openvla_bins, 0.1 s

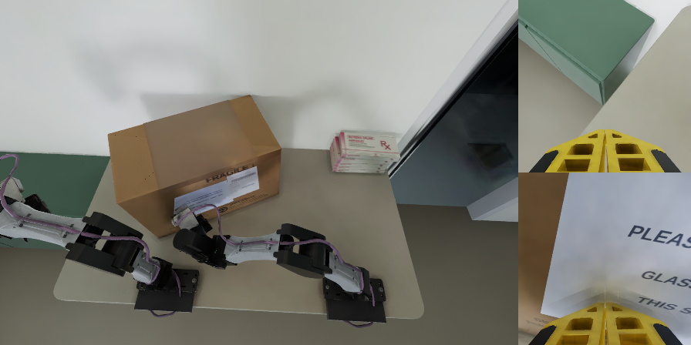R -247 148 864, -50 -50 71, 82 -54 20, 0. L -642 105 726, -39 -6 92, 80 -51 31, 0. Camera 938, 1 -53 -85

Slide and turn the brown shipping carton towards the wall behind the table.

127 133 131 127 132 124 0 128 128 128 128 128 128 0
